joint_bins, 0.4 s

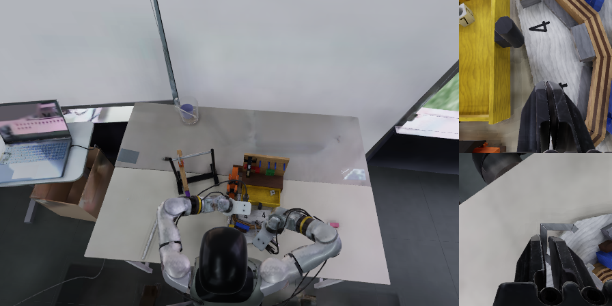R joints -85 -80 107 -22 14 -21 56, 149 -129 66, -31 26 -91, 60 80 3, 5. L joints -89 32 -104 5 -59 12 -15, 274 -71 51, 9 -65 -75, -97 12 -22, 0. Camera -90 -17 1136, 51 2 -86, 4 -100 0

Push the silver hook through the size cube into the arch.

128 122 128 123 130 135 128 0 127 109 133 156 115 136 106 0
